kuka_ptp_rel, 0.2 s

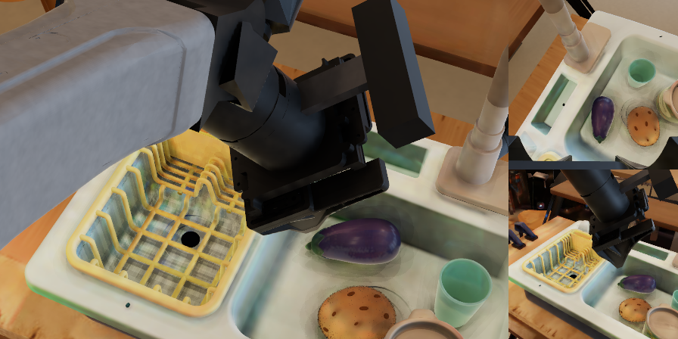R joints -4 88 63 -38 25 55, 341 -59 118, 38 -44 -81, -87 -47 -15, 49. Camera 10 -154 618, 55 22 -81, 37 -93 0

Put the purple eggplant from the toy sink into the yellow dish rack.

PTP_REL {A1 0.02, A2 0.13, A3 0.06, A4 -0.23, A5 0.08, A6 0.05}
GRIP(50.1)
